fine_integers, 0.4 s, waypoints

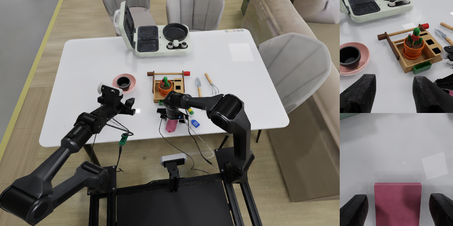R 266 -39 17, 10 -4 -99, -33 -94 0, 64. L 267 156 230, 76 -38 -52, -45 -89 -1, 38. Camera -188 3 885, 50 -3 -87, -7 -100 -1
26635,-3895,1730,30724,-5257,1683,6366,26745,15640,22957,24979,-6061,14005,3813

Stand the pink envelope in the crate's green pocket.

26969,-4073,1188,30785,-5503,1766,6296,26745,15634,22964,24976,-6062,14006,3832
